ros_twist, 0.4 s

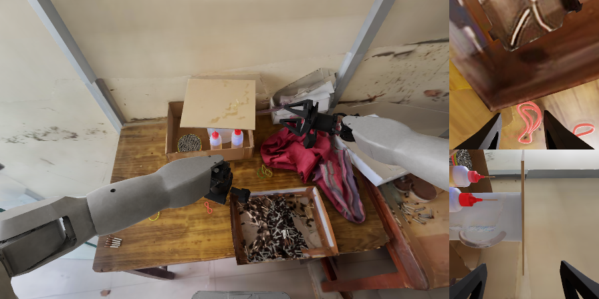R 668 -129 230, 28 96 -1, 1 0 100, 69. L 466 91 15, 1 0 -100, -94 35 -1, 38. Base. Head 0 57. Camera 161 60 783, 55 2 -83, 1 -100 -2

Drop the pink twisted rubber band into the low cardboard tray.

right_twist: {linear: {x: -0.001, y: -0.015, z: 0.004}, angular: {x: 0.00, y: 0.00, z: -0.01}}
right_gripper: {position: 0.070}
left_twist: {linear: {x: -0.002, y: 0.001, z: -0.007}, angular: {x: 0.00, y: 0.01, z: -0.01}}
left_gripper: {position: 0.039}
cmd_vel: {linear: {x: 0.000, y: 0.000}, angular: {z: 0.000}}
head: {pan: 0.00, tilt: 0.00}
